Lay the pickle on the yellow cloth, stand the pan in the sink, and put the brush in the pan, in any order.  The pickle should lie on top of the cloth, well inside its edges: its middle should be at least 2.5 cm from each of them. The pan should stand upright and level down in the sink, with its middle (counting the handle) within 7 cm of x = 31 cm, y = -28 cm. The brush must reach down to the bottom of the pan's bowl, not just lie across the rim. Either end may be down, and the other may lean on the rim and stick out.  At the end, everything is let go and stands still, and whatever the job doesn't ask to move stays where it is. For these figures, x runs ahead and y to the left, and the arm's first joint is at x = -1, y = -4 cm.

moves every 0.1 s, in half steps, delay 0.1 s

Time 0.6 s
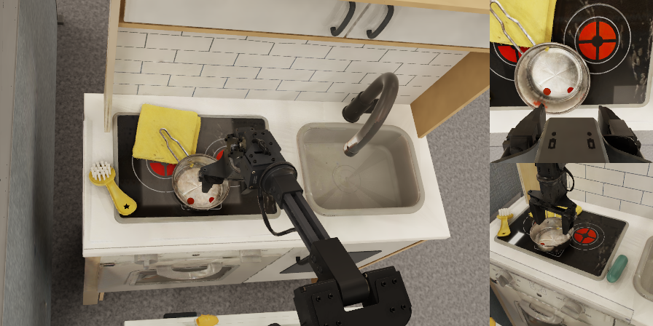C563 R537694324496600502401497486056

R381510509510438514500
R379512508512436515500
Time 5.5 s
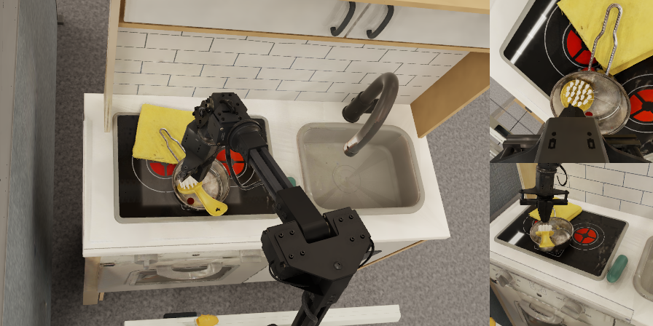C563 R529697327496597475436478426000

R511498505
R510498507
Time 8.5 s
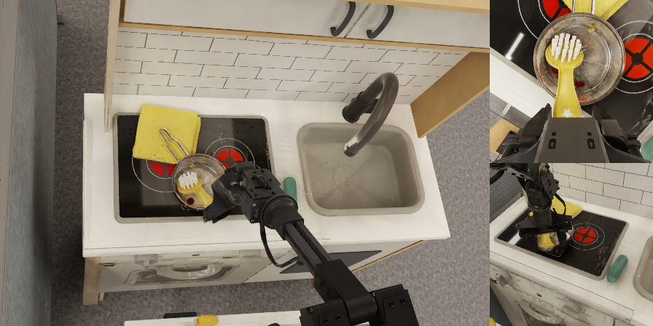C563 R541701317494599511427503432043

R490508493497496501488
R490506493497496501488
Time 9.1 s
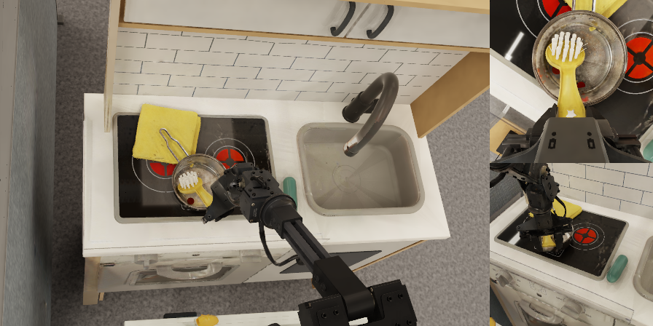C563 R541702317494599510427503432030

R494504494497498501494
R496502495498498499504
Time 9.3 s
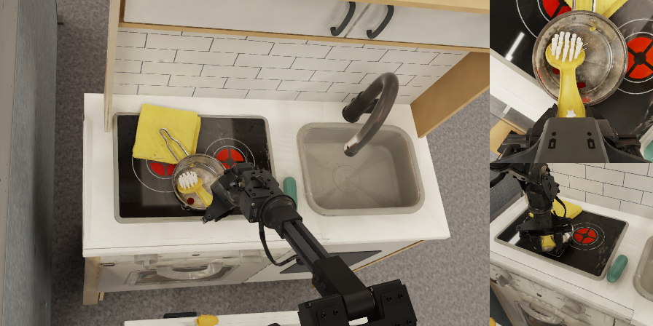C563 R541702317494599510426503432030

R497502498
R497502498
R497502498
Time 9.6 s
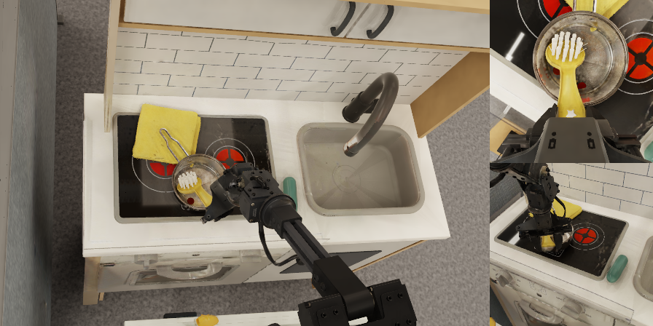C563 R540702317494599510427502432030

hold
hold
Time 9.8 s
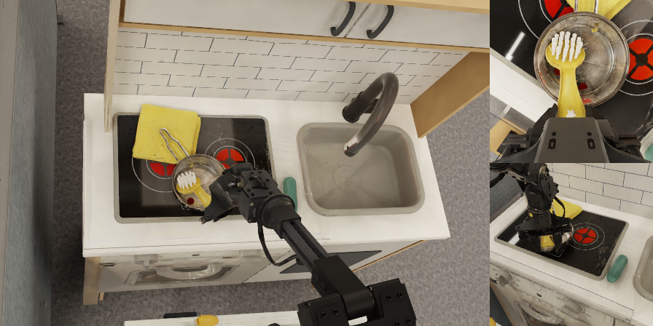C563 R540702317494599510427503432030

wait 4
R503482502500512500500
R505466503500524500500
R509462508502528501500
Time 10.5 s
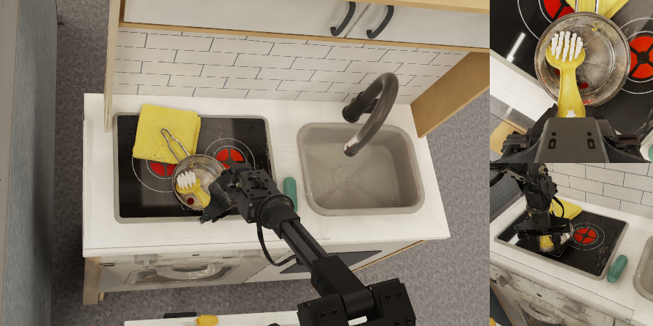C563 R540702316494600508423501436030

R514466512504528501500
R512472515507518500500
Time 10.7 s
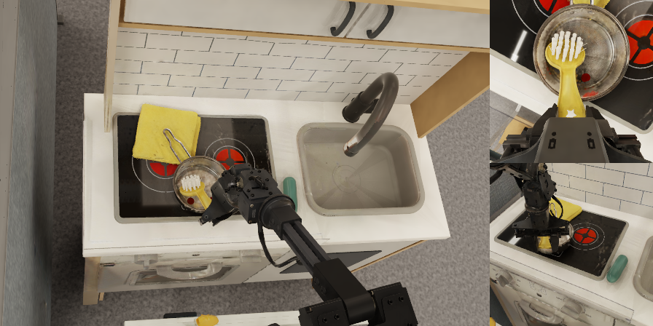C563 R540701314496600505418499443030

R507480514507508500500
R508486513504506501500
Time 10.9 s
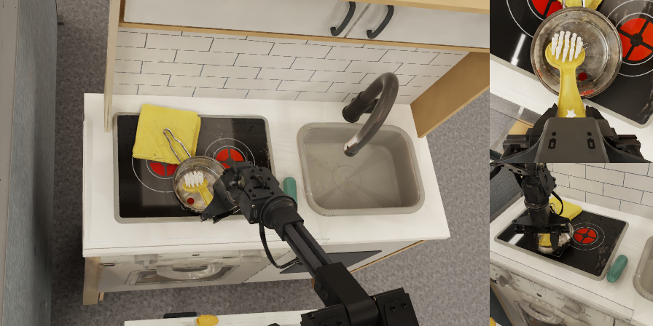C563 R540700315496600506416500446030

R508486513504504501500
R507486512506504502500
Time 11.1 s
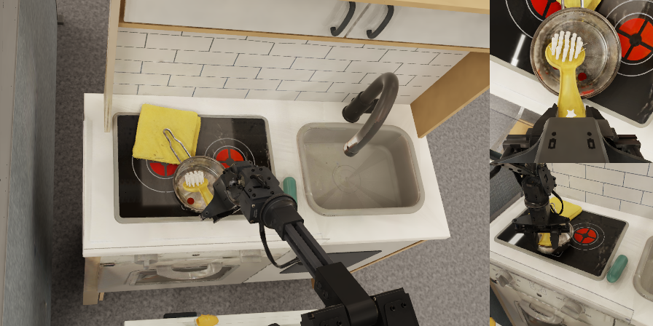C563 R540699315496600506416500446030

R508488510506504502500
R507492507
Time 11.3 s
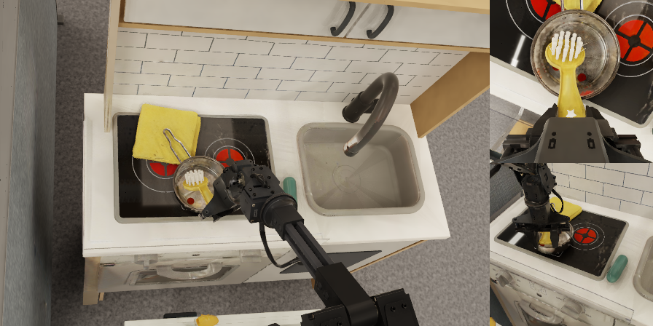C563 R540699315496600507416500446030

R504494508
R505496503
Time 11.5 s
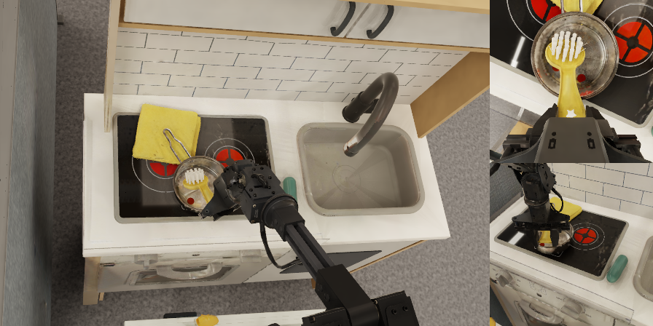C563 R540698316496600508416500446030

R503498502
hold
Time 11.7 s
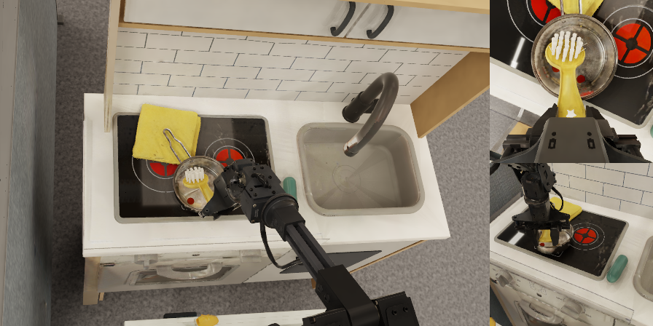C563 R540698316496600508416501446030

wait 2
R506514502
R509526501
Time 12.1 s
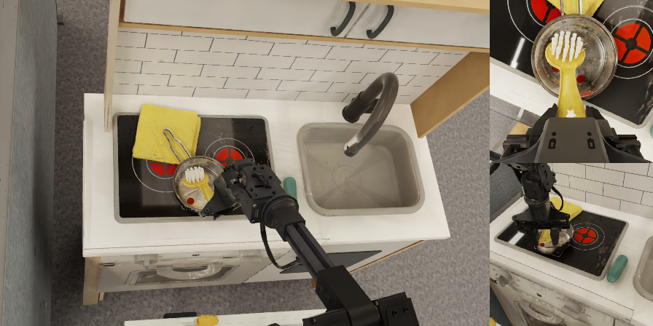C563 R540698316495600508416501446030

R510530499
R509530497
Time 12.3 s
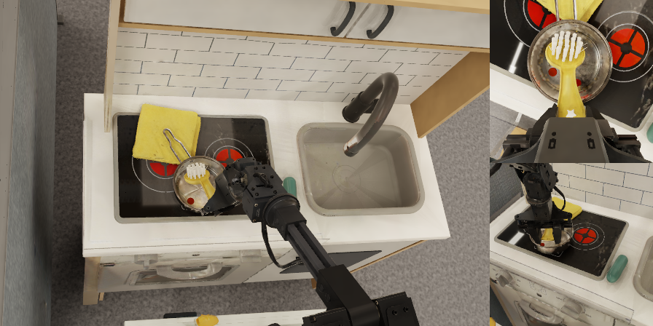C563 R541698317495599511416502446030

R507524493496500499514
R504514493496500499508
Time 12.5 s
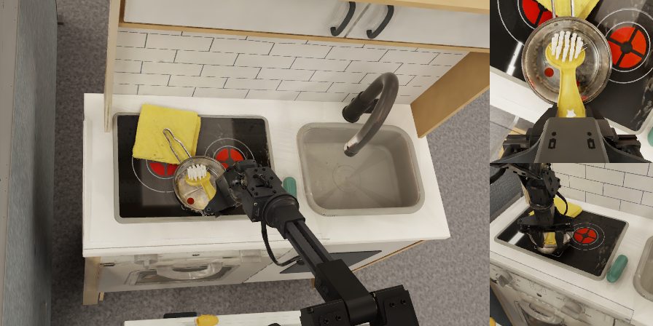C563 R541701317495599511416502446032

R503510495
R502508497
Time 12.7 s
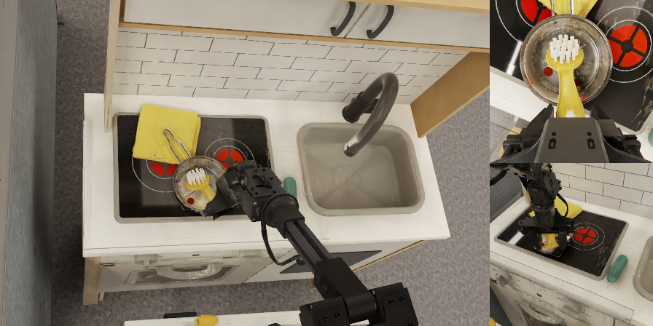C563 R542701317496599511416502446039

R502508494
R502508494
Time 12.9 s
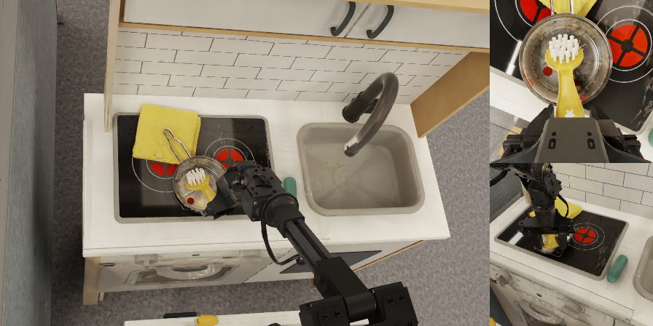C563 R542701317496599510416502446039

R501506496
R501504498
R501504498
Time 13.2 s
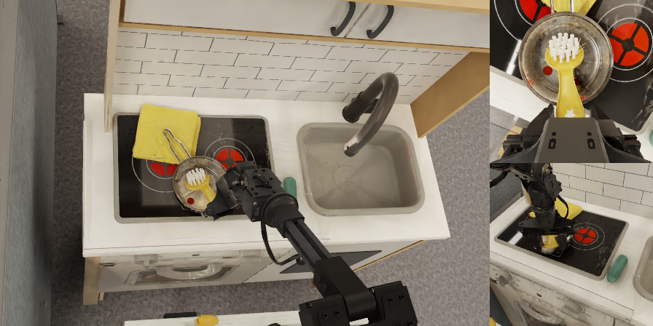C563 R542702317496599510416502446038

hold
hold
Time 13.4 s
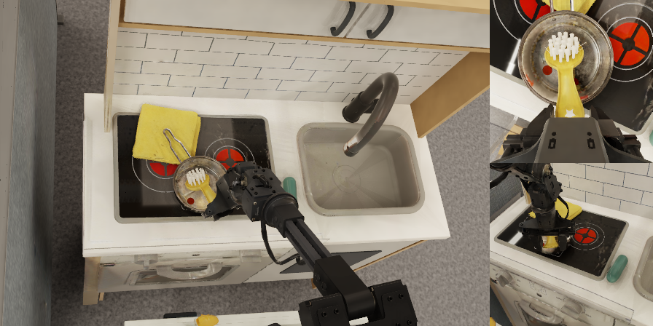C563 R542702317496599510416502446038

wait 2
R501474498
R502448497
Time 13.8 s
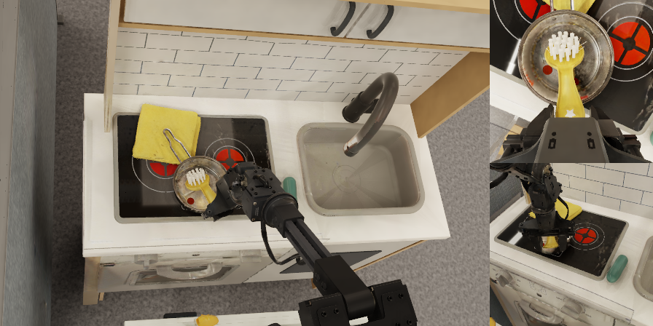C563 R542702317496600509416501446038

R509448530491514506500
R515454568487528513500
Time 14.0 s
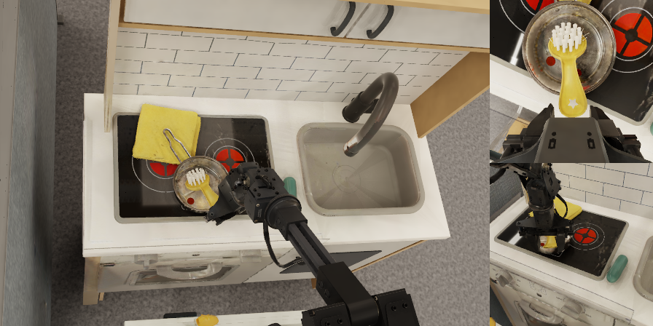C563 R543698316496600505415499447038

R518486582486530514483
R514522572483524511483
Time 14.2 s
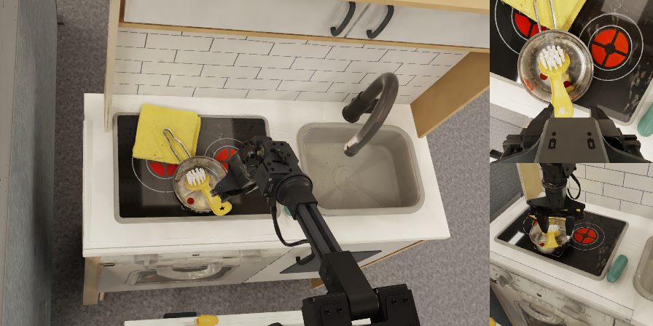C563 R544694323491600503410493456035

R508534546487518508490
R502534523491514506500
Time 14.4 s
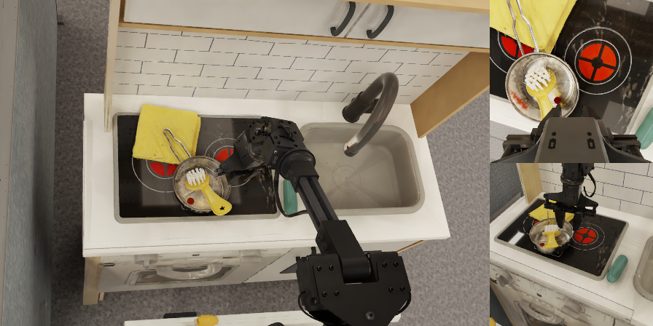C563 R545697330487599498408488463023

R497518508495508504500
R498504506
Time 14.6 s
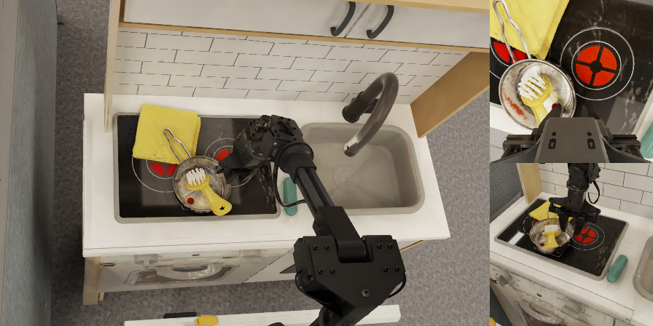C563 R545700330485599494407484467022

R500496507
R499496504
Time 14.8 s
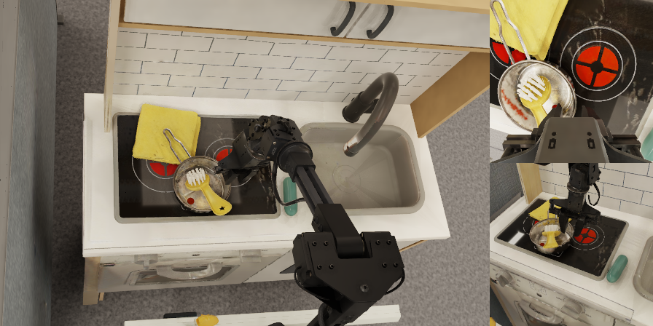C563 R545700330485599494407484468022

R501494506
R501494506
R499496504
hold
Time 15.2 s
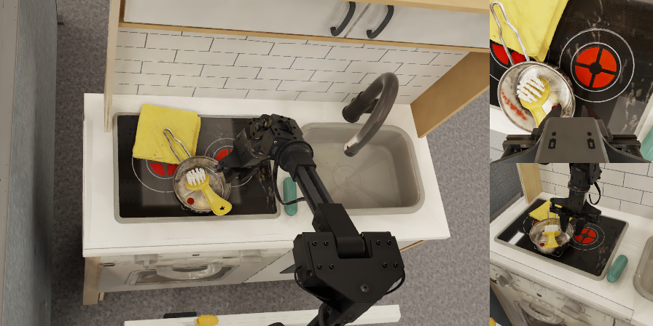C563 R545700331485599494407484468022

hold
hold
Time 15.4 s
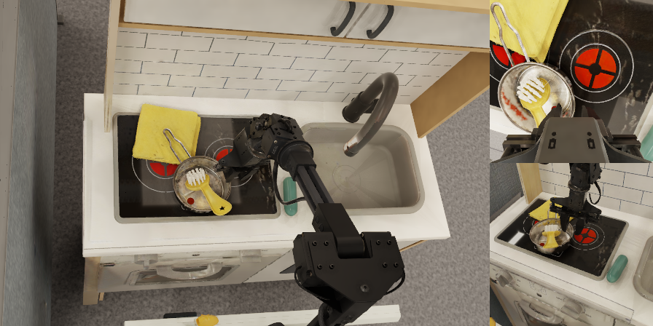C563 R545700331485599495407484468022

hold
R495518497
R490538493
R490546493
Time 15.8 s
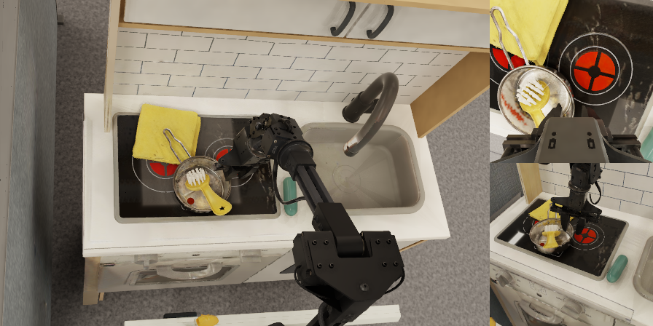C563 R545701332484599497406484469022

R487550487
R488532489497496498478
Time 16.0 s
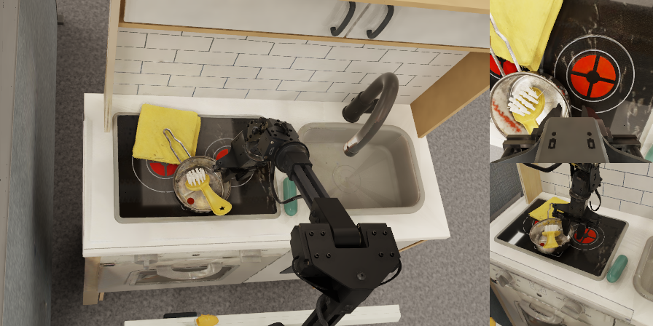C563 R545705332484599497406484470022

R488516489496494499479
R491506492498494499491
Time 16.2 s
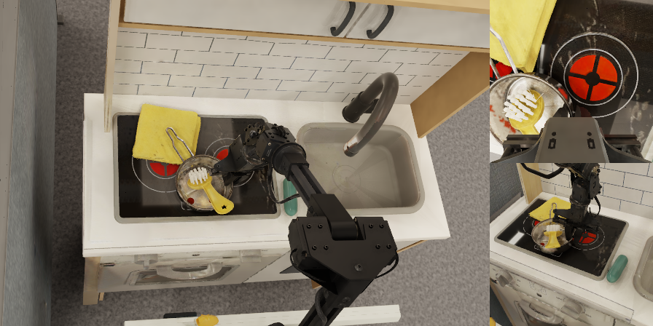C563 R545708332484599496405484472008

R490504493498494499495
R492504494498494499495
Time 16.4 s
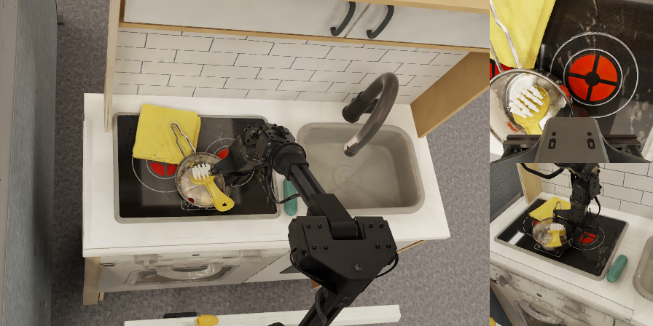C563 R545708332484599496405484472006

R490504493498494499495
R492504494
R493502496
R493502496
R493504496
R495502497
R495502497
R497502498
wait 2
R499472497
R498444499
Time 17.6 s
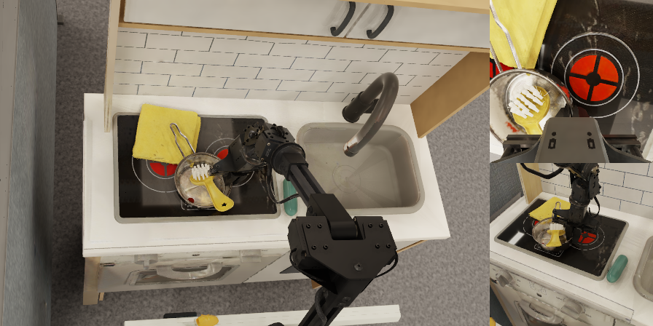C563 R544708332484599496406484471006

R531424497
R563410499507504500495
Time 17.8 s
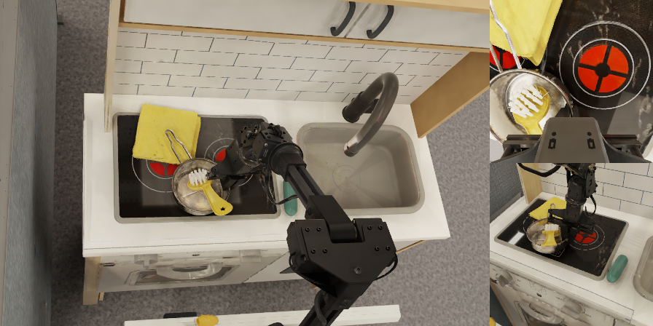C563 R543705328485598490406483469006

R603436497509500501495
R643466494510504499495
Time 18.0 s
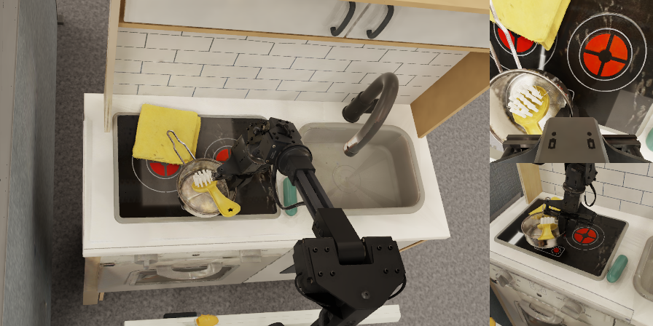C563 R546698327485598490409482464006

R661484489506500499495
R659486486506488499495
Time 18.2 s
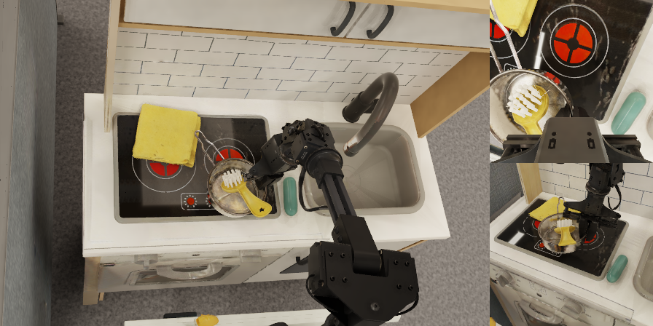C563 R559696327485598492410483459006

R657496492503484499495
R660504501504486498495
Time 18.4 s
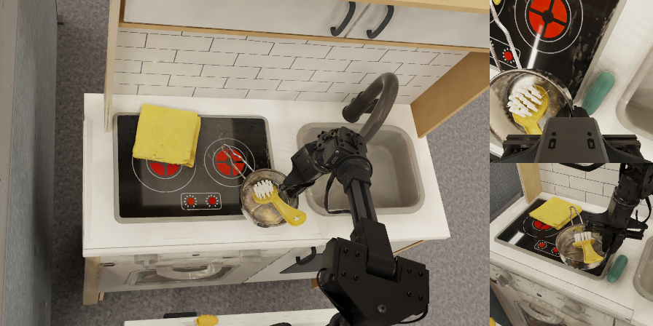C563 R571696325486599491415483450006

R660510505503486499495
R660512505501486498495
